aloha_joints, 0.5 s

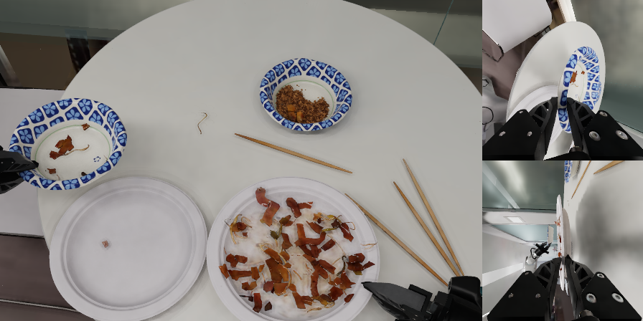R joints -119 -31 80 -90 105 38 47, 315 -208 90, 50 86 -11, -5 -9 -99, 3. L joints 69 -22 -63 -89 -157 37 41, 491 303 146, 48 -49 -73, 52 -51 69, 8. Camera 67 -17 827, 54 -1 -84, -2 -100 0
[1.207, -0.392, -1.098, -1.546, -2.733, 0.639, 0.708, 0.11, -2.084, -0.534, 1.400, -1.564, 1.834, 0.671, 0.819, 0.04]

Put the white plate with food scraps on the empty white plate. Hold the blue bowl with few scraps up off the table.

[1.206, -0.385, -1.104, -1.518, -2.735, 0.670, 0.689, 0.10, -2.083, -0.530, 1.394, -1.564, 1.839, 0.666, 0.820, 0.00]
